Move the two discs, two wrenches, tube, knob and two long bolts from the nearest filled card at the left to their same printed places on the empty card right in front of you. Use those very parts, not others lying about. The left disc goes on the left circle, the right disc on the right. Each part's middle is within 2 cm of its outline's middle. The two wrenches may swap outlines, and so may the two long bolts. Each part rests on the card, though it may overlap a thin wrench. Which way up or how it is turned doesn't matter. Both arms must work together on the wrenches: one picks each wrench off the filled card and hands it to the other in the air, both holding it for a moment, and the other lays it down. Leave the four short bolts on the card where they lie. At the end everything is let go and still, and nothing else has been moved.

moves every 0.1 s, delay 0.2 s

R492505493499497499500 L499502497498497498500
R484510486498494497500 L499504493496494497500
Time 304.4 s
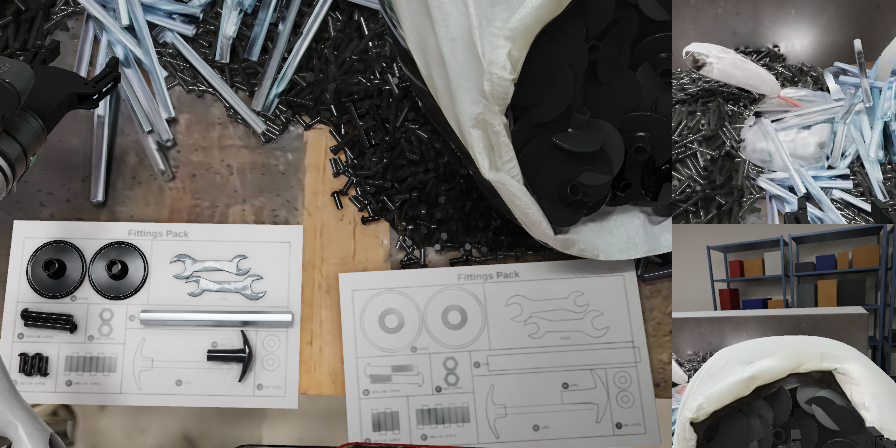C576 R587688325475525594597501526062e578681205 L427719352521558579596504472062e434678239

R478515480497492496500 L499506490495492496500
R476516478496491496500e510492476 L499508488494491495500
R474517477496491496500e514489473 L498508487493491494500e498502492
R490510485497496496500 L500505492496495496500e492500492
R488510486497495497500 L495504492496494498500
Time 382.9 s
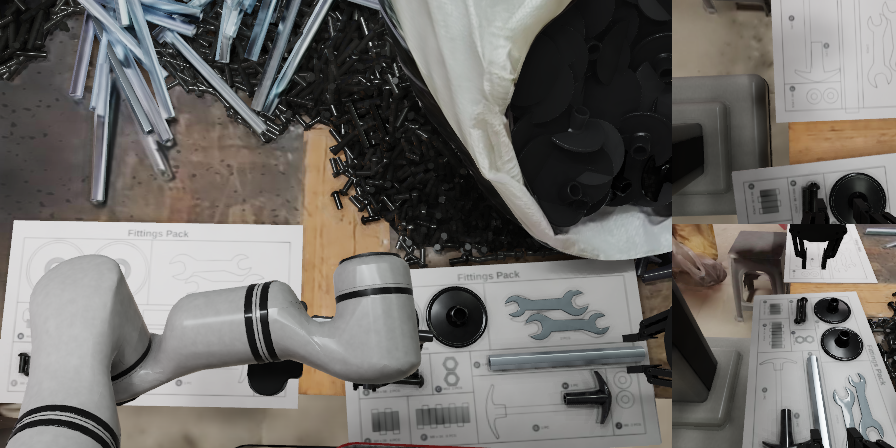C576 R580735269442581497495500600027e625637228 L505737271501600499507501600028e453663266

R502499500
R500499501
hold
hold
hold
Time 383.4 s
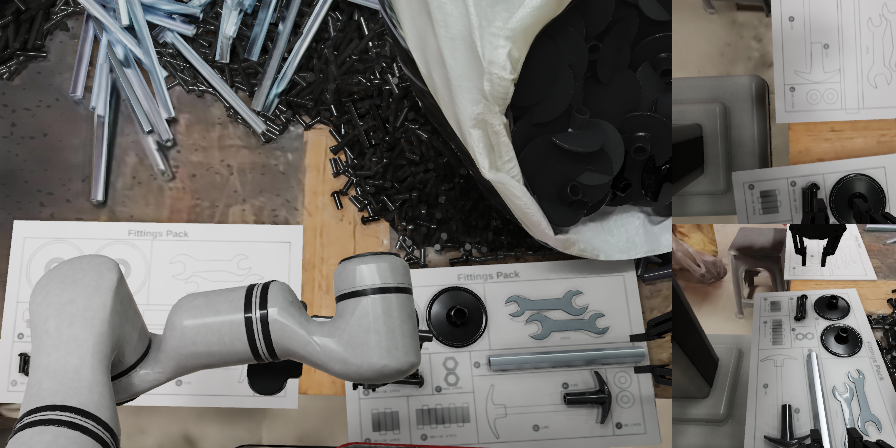C576 R581734269443582497495500600027e625636228 L505737271500600499507501600028e453663266

hold
hold
hold
hold
hold
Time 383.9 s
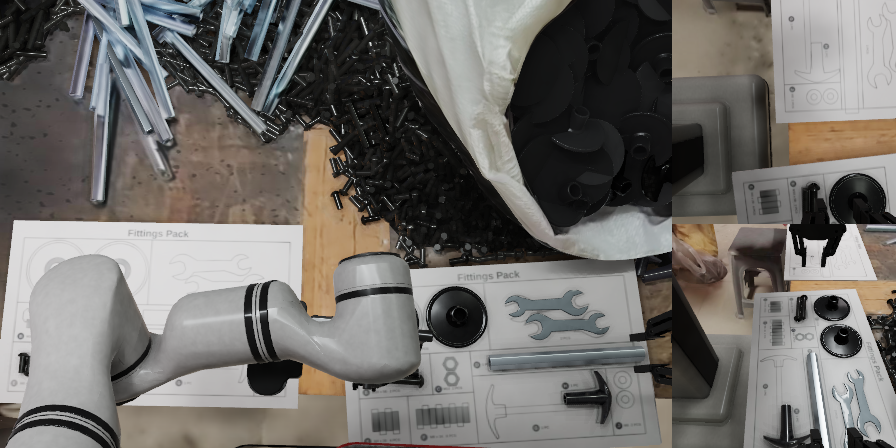C576 R581734270443582497495500600027e625636228 L505737271500600499507501600028e453663266

hold
hold
hold
hold
hold
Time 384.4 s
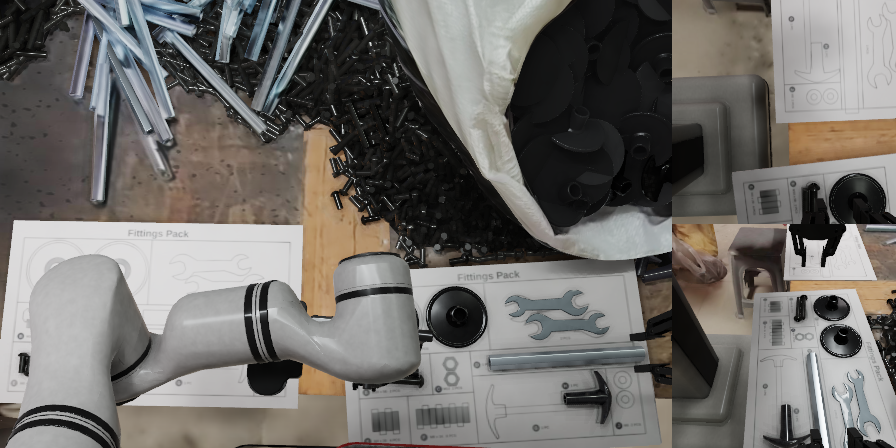C576 R581734270443582497495500600027e625636228 L505737271500600499507501600028e453663266

done
